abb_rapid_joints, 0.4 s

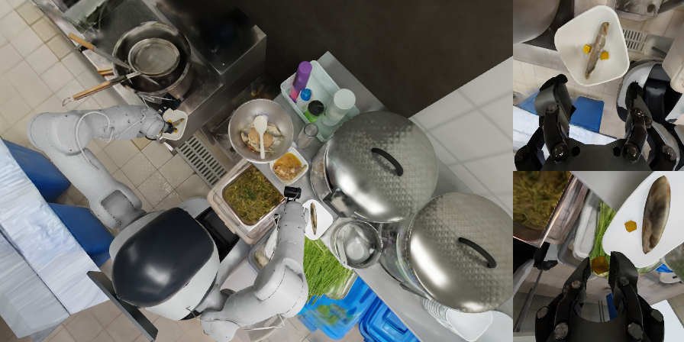R joints 57 -86 -79 -108 55 1 35, 386 -224 101, 6 -12 -99, 58 -80 13, 26. L joints -80 -54 114 -126 -50 15 -18, 295 454 123, 19 19 -96, 14 -98 -17, 74. Camera 297 -85 1348, 10 9 -99, 70 -72 1
T_ROB_R: MoveAbsJ [57.3,-86.2,-78.9,-108.1,55.3,0.7,34.7], vmax, fine, tool0;
T_ROB_R: g_MoveTo 25.6;
T_ROB_L: MoveAbsJ [-79.9,-53.7,114.0,-126.1,-50.1,14.9,-17.6], vmax, fine, tool0;
T_ROB_L: g_MoveTo 74.3;

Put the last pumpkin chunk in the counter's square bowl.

T_ROB_R: MoveAbsJ [54.5,-86.4,-88.0,-102.2,43.3,-10.2,31.6], vmax, fine, tool0;
T_ROB_R: g_MoveTo 18.7;
T_ROB_L: g_MoveTo 74.6;
